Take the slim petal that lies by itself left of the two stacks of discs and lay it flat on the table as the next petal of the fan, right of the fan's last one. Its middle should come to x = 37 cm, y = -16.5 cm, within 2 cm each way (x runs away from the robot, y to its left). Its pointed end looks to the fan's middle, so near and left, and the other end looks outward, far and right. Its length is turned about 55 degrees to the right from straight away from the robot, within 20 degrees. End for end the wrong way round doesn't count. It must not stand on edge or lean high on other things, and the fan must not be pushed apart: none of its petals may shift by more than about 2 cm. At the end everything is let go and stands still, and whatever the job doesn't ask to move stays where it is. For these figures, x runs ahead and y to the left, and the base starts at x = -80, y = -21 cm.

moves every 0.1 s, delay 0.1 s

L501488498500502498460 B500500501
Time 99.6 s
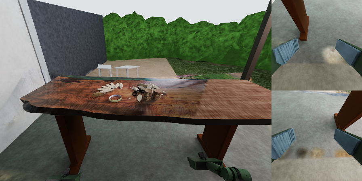C526 R596691392497567574600501503086e605657256 L400708378499569572600501501086e397659241 E500526

R503500499 L502479494499503496460
R503500499 L503465491498505493476
R502500499 L504453490497508491495
R502501499 L503450490497508491500
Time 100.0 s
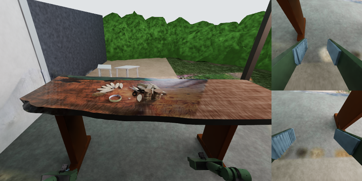C526 R596691392497567574600501503086e605657256 L402693375512570570599490493045e385657242 E500526

R502500500 L503450489498508491500
R503500500 L503450489498507491500
R503500500 L503451489496507491500
R502500499 L504450488495506492500
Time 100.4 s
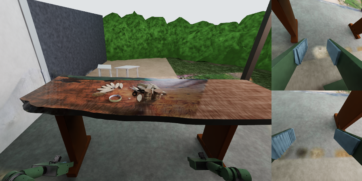C526 R596691392497567574600501503086e605657256 L404673372528569567596478483045e371652246 E500526

L503449488495505493500
L503450487494504493500
R502500500 L504450485492503493500
L504450484490501495500
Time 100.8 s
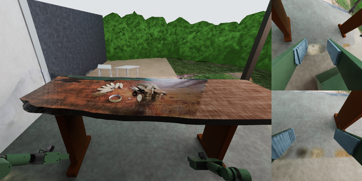C526 R596691392497567574600501503086e605657256 L406650366541570558591465479045e359645257 E500526

L504449483489500496500
L504450483488497499500
L503451483487495502500
L502452484487493506500
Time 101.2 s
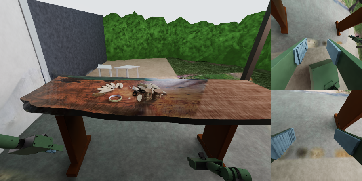C526 R596691393497567574600501503086e605657256 L408628359543578546590457489045e352633276 E500526

L501454485488492509500
L501460486489492511500
L501465488490491512500e494439548
L501468490490491513500e493435541
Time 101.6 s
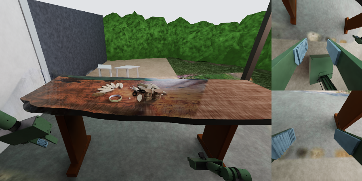C526 R596691393497567574600501503086e605657257 L409608351524591533595471510045e351610302 E500526

L498470490490491513500
L500469490490491512500
L501470489490491512500e508442528
L501477491493494510500e498445516
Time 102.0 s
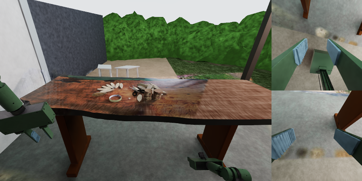C526 R596691393497567574600501503086e605657257 L409596346503598519596492526045e353588316 E500526

L500482494495495507500
L500491497497497504500
L500497500e497491500
Le496496498
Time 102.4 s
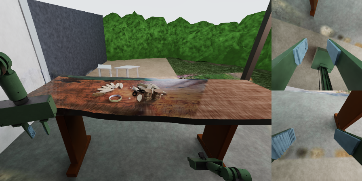C526 R596691393497567574600501503086e605657256 L409591344496599515595500531045e353575320 E500526

hold
hold
B505499497
B510498493
B514497491
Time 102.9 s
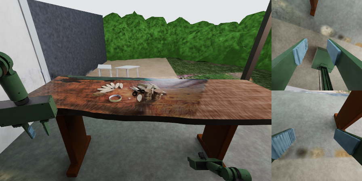C526 R596691393497567574600501503086e605657257 L409591344495599515595500531045e353574321 E500526

B517496490
B518495489
B518494488
B519494488
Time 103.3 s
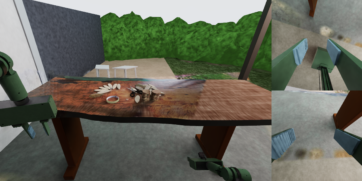C526 R596691393497567574600501503086e605657256 L409591344495599515595500531045e353574320 E500526

B519494488
B519495488
B519495488
B518495488
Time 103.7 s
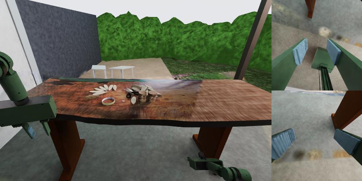C526 R596691393497567574600501503086e605657256 L409591344495599515595500531045e353574320 E500526

B518495488
B518495488
B519495487
B519495487
